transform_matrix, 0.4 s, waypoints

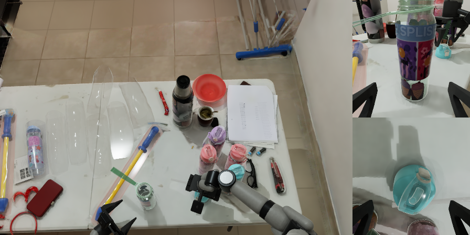R 381 -67 60, 0 -1 -100, 34 94 -1, 89. L 297 236 101, 65 -75 -6, -76 -66 0, 87. Camera 20 31 1354, 48 1 -88, 0 -100 -1
right matrix: -0.939 0.343 -0.003 0.381 0.343 0.939 -0.013 -0.067 -0.001 -0.014 -1.000 0.060; gripper: 0.089
left matrix: 0.040 -0.755 0.654 0.297 -0.043 -0.656 -0.754 0.236 0.998 0.002 -0.059 0.101; gripper: 0.087

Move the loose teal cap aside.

right matrix: -0.940 0.341 0.000 0.380 0.341 0.940 0.004 -0.065 0.001 0.003 -1.000 0.023
left matrix: 0.041 -0.755 0.655 0.297 -0.043 -0.656 -0.753 0.235 0.998 0.003 -0.059 0.101; gripper: 0.088
